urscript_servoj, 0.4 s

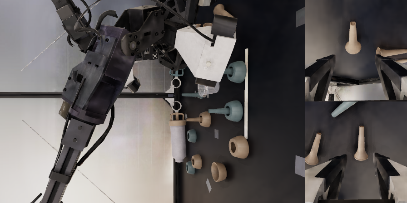R joints -33 20 9 -5 71 -6, 224 -146 62, -3 -17 -98, 91 -41 4, 31. L joints -5 45 -22 42 52 101, 60 -147 42, 50 -39 -77, 62 78 0, 47. Camera -311 7 198, 99 2 -14, -14 0 -99
servoj([-0.5742, 0.3423, 0.1563, -0.0831, 1.2419, -0.1001]) # right
rq_move(117) # right
servoj([-0.0876, 0.7848, -0.3900, 0.7354, 0.9010, 1.7710]) # left
rq_move(47) # left

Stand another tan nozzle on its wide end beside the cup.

servoj([-0.5970, 0.4068, 0.1108, -0.0577, 1.3034, -0.1172]) # right
rq_move(114) # right
servoj([-0.0917, 0.7825, -0.3927, 0.7457, 0.9017, 1.7648]) # left
rq_move(46) # left
